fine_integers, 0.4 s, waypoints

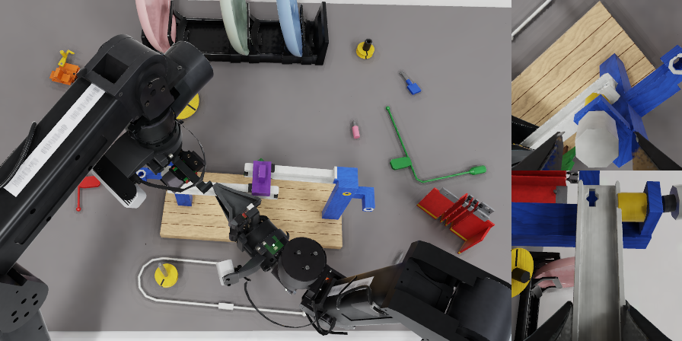R 278 34 154, 75 67 -1, 0 1 100, 26. L 287 105 216, 3 -4 -100, 70 71 -1, 35. Camera -5 9 853, 42 -4 -91, 0 -100 4
27850,3397,15450,7614,17293,17108,2586,28697,10468,21639,11748,28698,-368,3532

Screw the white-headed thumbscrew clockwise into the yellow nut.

27847,3392,15441,7627,17299,17083,0,28558,10687,21538,11650,28853,-277,3608
